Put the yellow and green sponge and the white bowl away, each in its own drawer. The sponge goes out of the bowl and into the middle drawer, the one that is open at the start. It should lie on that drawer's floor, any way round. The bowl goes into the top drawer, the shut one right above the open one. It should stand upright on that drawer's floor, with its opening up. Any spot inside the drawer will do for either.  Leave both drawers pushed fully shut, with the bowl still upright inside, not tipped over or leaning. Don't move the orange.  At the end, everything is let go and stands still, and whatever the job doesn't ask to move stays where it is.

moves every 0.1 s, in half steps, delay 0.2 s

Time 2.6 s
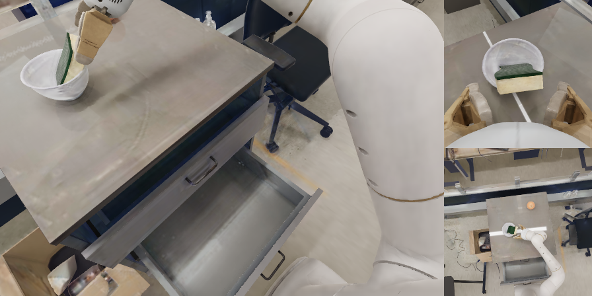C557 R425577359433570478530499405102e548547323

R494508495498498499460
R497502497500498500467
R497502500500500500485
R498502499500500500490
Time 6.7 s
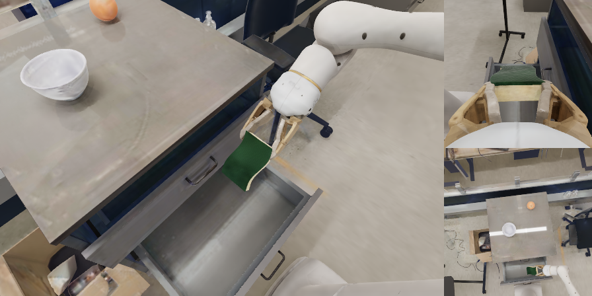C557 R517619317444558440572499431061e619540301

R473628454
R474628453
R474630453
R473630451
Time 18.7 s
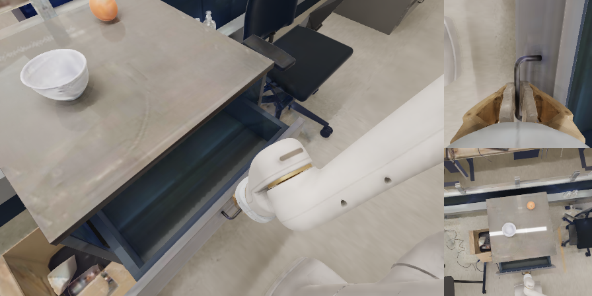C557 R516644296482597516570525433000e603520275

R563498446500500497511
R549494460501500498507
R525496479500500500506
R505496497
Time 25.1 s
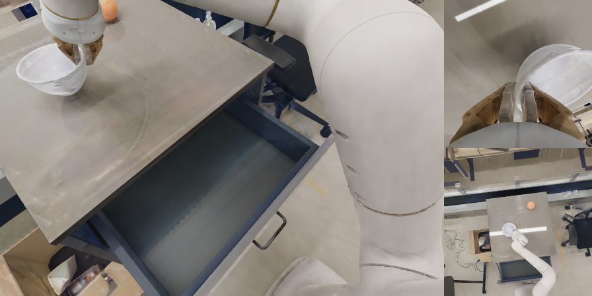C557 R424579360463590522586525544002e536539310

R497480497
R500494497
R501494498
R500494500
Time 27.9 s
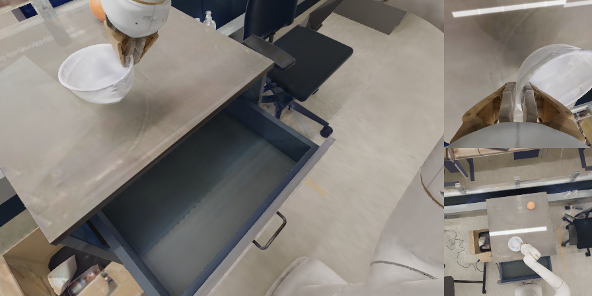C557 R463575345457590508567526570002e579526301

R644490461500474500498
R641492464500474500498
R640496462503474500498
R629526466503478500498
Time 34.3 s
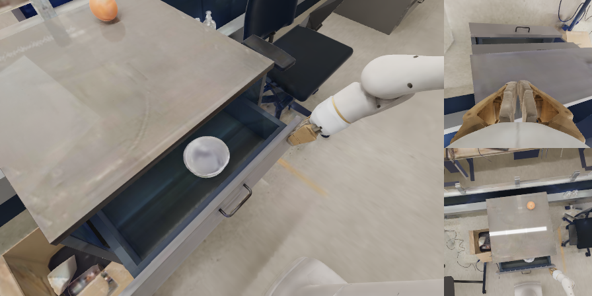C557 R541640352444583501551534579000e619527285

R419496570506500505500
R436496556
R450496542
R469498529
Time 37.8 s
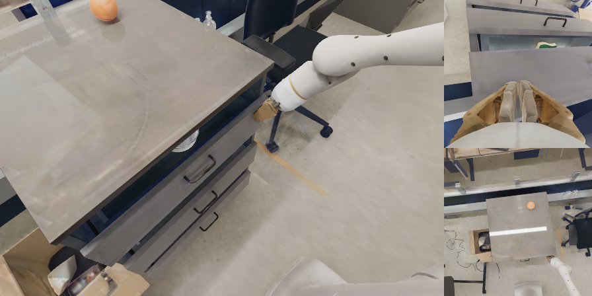C557 R524640367443582503551533580000e609531300

R500500500
hold
hold
hold
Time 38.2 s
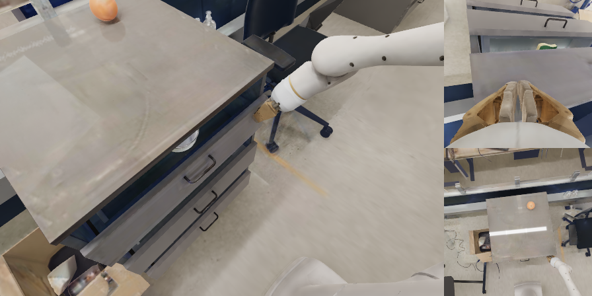C557 R524641367443582502551533580000e609532300

R515492489500500500514
R533486476500500500513
R565468463500500500540
R583452457500500500535
R585436466500502500540
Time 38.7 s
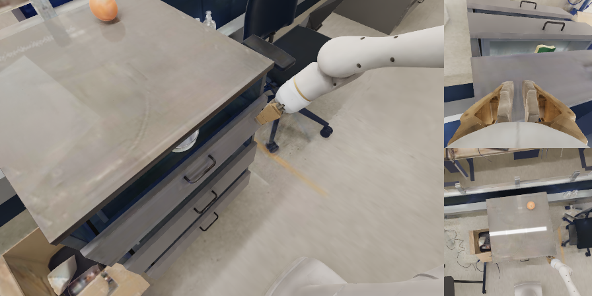C557 R530638363443582502550533580025e613530295

R578426474500502500540
R558438486502502501540
R542456493503502500533
R522478495500502500519
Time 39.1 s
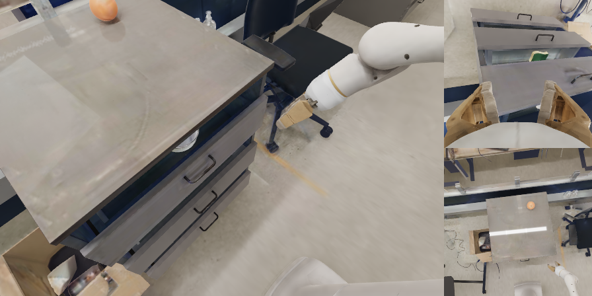C557 R545625357443582502550533580092e621526281

R508490499500502500507
R504498498
R504498498
hold
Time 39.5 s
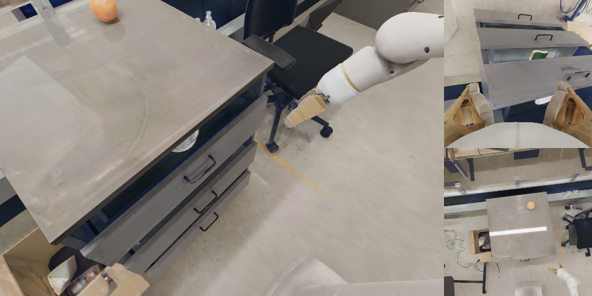C557 R547623357443582502550533580104e622525277

hold
hold
hold
hold
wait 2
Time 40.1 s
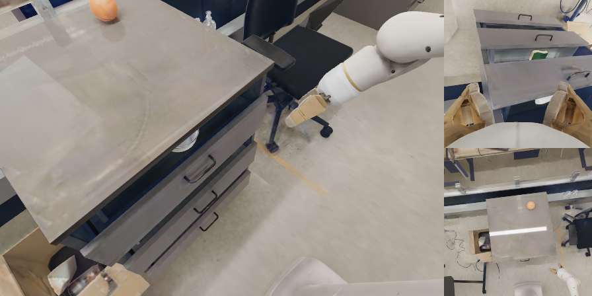C557 R547623357443582502550533580104e622525277

hold
hold
hold
hold
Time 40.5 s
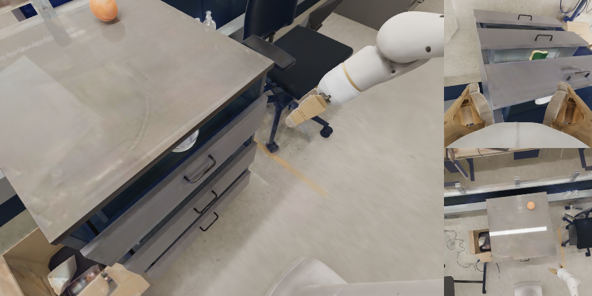C557 R547623356443582502551533580104e622525277

hold
hold
hold
hold
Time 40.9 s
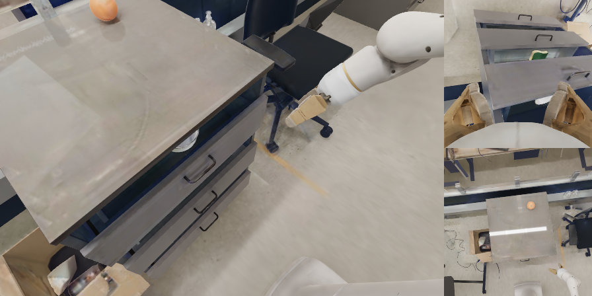C557 R547623356443582502551533580104e622525277

done
